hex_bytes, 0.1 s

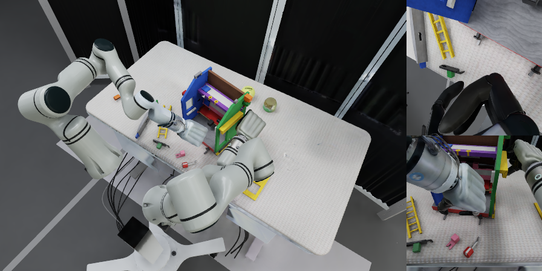R 159 846 634, -32 55 77, 61 -50 61, 18, tips -15 99 106, -32 116 132, -29 87 77, -41 86 60, -60 81 54. L -64 882 572, -43 88 22, 84 47 -26, 32, tips 17 93 113, 42 119 139, 36 84 80, 48 85 63, 64 81 53. Camera 976, 0 83 55, 100 0 0

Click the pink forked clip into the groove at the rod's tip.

800800800800800800FFF8008008008008008008008008008008008008008008007F680081C790756798A01800800800800800800800800800800800800800800800
